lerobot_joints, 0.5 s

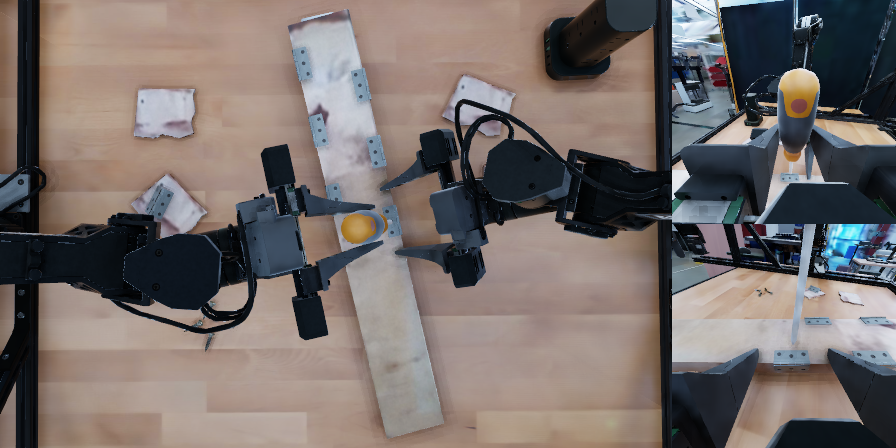R joints -10 101 27 45 -20 -15, 22 -62 56, -18 87 -47, 97 23 7, 77. L joints -4 97 41 52 -17 -2, 10 -15 198, 21 -97 -10, -98 -21 1, 32. Camera 2 14 750, 2 0 -100, -1 -100 0
{"right_j1.pos": -9.6, "right_j2.pos": 101.1, "right_j3.pos": 26.8, "right_j4.pos": 44.9, "right_j5.pos": -20.4, "right_j6.pos": -15.5, "right_grip.pos": 97, "left_j1.pos": -4.5, "left_j2.pos": 96.8, "left_j3.pos": 40.7, "left_j4.pos": 51.5, "left_j5.pos": -16.5, "left_j6.pos": -1.9, "left_grip.pos": 40}

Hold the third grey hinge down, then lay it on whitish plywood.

{"right_j1.pos": -9.5, "right_j2.pos": 101.6, "right_j3.pos": 26.7, "right_j4.pos": 45.5, "right_j5.pos": -20.2, "right_j6.pos": -15.6, "right_grip.pos": 33, "left_j1.pos": -4.5, "left_j2.pos": 96.8, "left_j3.pos": 40.6, "left_j4.pos": 51.5, "left_j5.pos": -16.7, "left_j6.pos": -1.9, "left_grip.pos": 23}
